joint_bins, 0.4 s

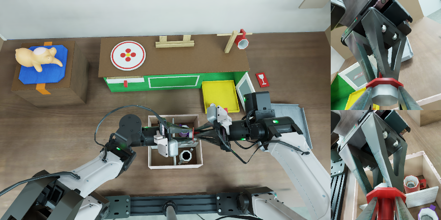R joints 4 71 44 -47 -66 -56, 210 -79 200, 5 92 -39, 95 -16 -25, 13. L joints -34 84 24 52 55 37, 210 -47 196, 5 -99 -9, -87 1 -49, 23. Camera 68 28 791, 35 -1 -94, -3 -100 0

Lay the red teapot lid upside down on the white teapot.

128 128 128 127 128 128 77 128 129 128 129 128 128 51
